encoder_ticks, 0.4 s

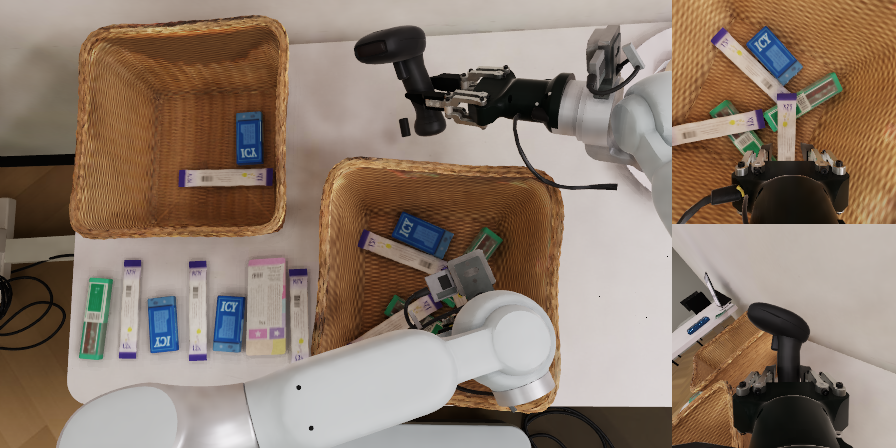R joints 9 72 -71 29 95 -15 -52, 721 10 181, 29 87 -40, 71 -48 -52, 35. L joints 1 -80 62 -80 -151 -6 -75, 425 -66 35, 6 -3 -100, 38 -92 5, 44. Camera 433 45 905, 15 10 -98, 0 -99 -10
2148,2869,1246,2381,3132,1872,1458,35,2057,1140,2753,1138,325,1985,1199,44

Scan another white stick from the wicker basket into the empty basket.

2148,2869,1246,2381,3132,1872,1458,0,2063,1136,2757,1153,329,1993,1209,43
